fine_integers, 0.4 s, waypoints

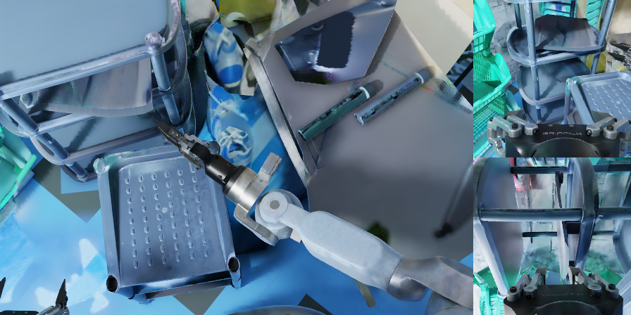R 549 66 143, 76 65 5, 7 0 -100, 33. L 298 335 206, 79 -20 -58, -26 -97 -2, 103. Camera 114 14 1260, 29 -7 -95, -23 -97 0
54931,6629,14298,-14312,6235,-7232,3279,29837,33520,20638,26799,-3638,13948,10340

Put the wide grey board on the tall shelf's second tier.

54206,5982,14668,-14314,6275,-7229,3304,29837,33520,20638,26799,-3638,13948,10340
